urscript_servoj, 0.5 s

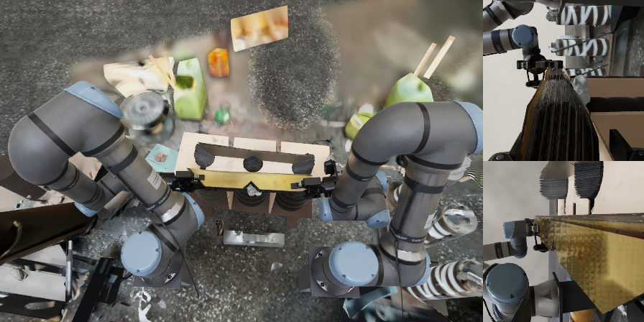R joints -87 -125 -154 4 167 -5, 267 -159 71, -7 97 -23, 0 -23 -97, 88. L joints -38 -120 -141 -93 48 264, 300 173 41, 7 -99 -8, -3 8 -100, 79. Camera -122 1 1061, 45 3 -89, 5 -100 -1
servoj([-1.5235, -2.1816, -2.6960, 0.0741, 2.9148, -0.0884]) # right
rq_move(0) # right
servoj([-0.6716, -2.0977, -2.4594, -1.6232, 0.8315, 4.6102]) # left
rq_move(25) # left

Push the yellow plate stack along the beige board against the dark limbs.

servoj([-1.5285, -2.1987, -2.6828, 0.1164, 2.9157, -0.0494]) # right
servoj([-0.6629, -2.0955, -2.4712, -1.6242, 0.8222, 4.6143]) # left
rq_move(140) # left
